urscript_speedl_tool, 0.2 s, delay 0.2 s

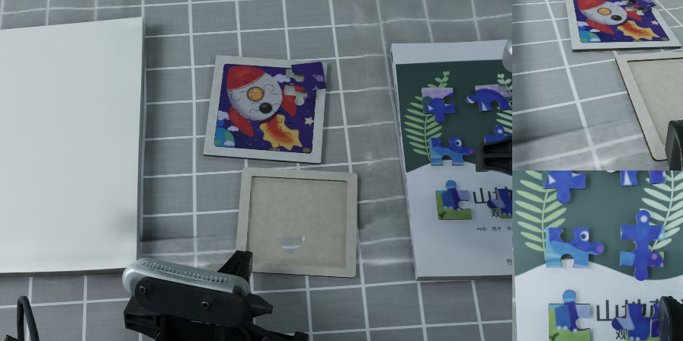R 231 658 316, -2 96 29, 100 1 1, 7. L -23 677 234, 26 43 87, 96 -9 -25, 0. Camera 711, -1 90 43, 100 2 0

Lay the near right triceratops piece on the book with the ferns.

speedl(in_tool([-0.001, 0.064, 0.022, 0.01, 0.00, -0.06]), a=5) # right
rq_move(253) # right
speedl(in_tool([0.001, 0.000, -0.001, 0.00, 0.00, -0.01]), a=5) # left
rq_move(255) # left
